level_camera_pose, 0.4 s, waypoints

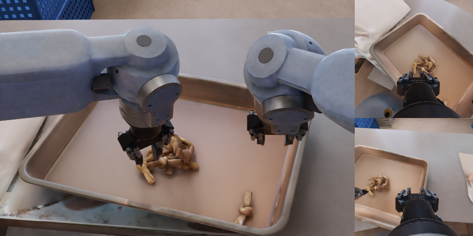R 107 608 560, 5 90 44, 99 0 -11, 36. L -124 636 565, -13 95 28, 89 -1 45, 27. Camera 705, -7 69 72, 99 11 0
R527652390505590544599500489036 L469659391487595528589499545027

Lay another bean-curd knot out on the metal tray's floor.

R527652390505590544599500489037 L467670394486595528589500546026
